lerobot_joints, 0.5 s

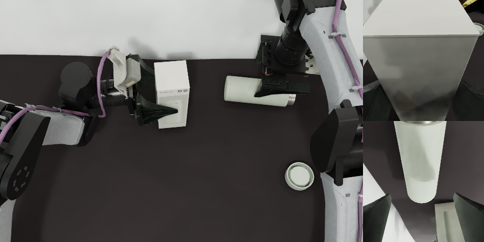R joints 8 140 139 -90 0 104, 465 -209 97, -1 0 -100, -99 10 1, 86. L joints -20 129 65 71 64 -7, 412 -3 103, 10 -99 5, -99 -10 1, 68. Camera 5 -3 849, 42 -3 -91, -1 -100 3
{"right_j1.pos": 8.2, "right_j2.pos": 140.0, "right_j3.pos": 139.2, "right_j4.pos": -89.8, "right_j5.pos": -0.4, "right_j6.pos": 103.8, "right_grip.pos": 99, "left_j1.pos": -20.0, "left_j2.pos": 129.3, "left_j3.pos": 64.6, "left_j4.pos": 71.4, "left_j5.pos": 64.1, "left_j6.pos": -6.5, "left_grip.pos": 78}

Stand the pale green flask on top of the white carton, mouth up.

{"right_j1.pos": 8.2, "right_j2.pos": 140.0, "right_j3.pos": 139.2, "right_j4.pos": -89.8, "right_j5.pos": -0.4, "right_j6.pos": 103.8, "right_grip.pos": 99, "left_j1.pos": -20.0, "left_j2.pos": 130.1, "left_j3.pos": 64.1, "left_j4.pos": 72.1, "left_j5.pos": 64.3, "left_j6.pos": -6.4, "left_grip.pos": 72}
